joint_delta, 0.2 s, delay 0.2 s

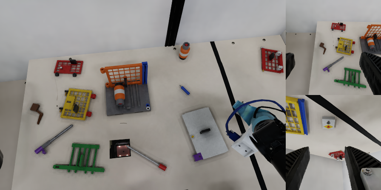R joints 0 68 -36 -42 44 -104, 267 -395 112, 41 -47 -79, 75 66 0, 56. L joints -1 42 -69 -2 70 0, 207 282 340, 79 -4 -61, -2 -100 4, 97. Camera 119 -21 686, 41 -5 -91, -13 -99 0

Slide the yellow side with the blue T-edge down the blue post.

R421440575522478481503
